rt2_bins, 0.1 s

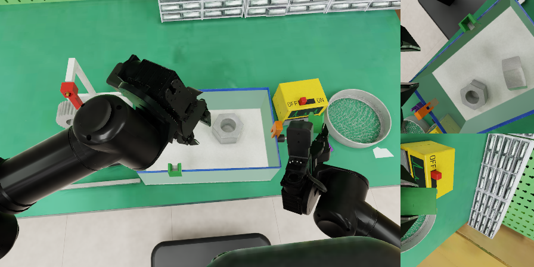R 441 -272 185, 78 -53 -32, -39 -83 41, 34. L 414 35 302, 3 -33 -94, 78 -59 23, 41. Camera 151 58 862, 41 -4 -91, -10 -99 0

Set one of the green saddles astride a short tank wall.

0 125 135 130 122 125 132 255 127 114 127 122 134 130 159
